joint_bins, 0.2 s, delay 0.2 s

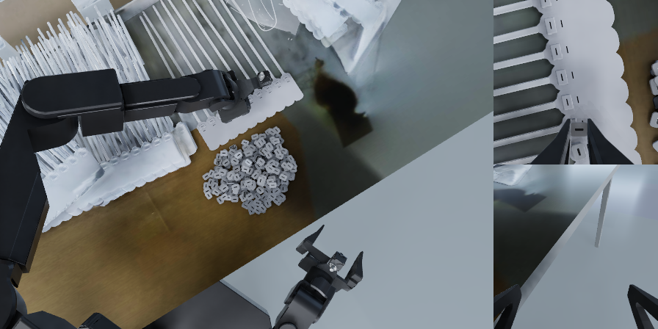R joints 5 4 -2 -106 -5 0 33, 439 -232 32, 93 0 -37, -1 -100 -1, 99. L joints 70 -27 -92 66 79 5 -51, 583 131 28, 30 -23 -93, -59 -81 1, 15. Camera 287 -83 1191, 15 10 -98, 57 -82 0

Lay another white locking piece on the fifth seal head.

128 128 128 128 128 128 128 252 127 128 128 127 127 127 129 28
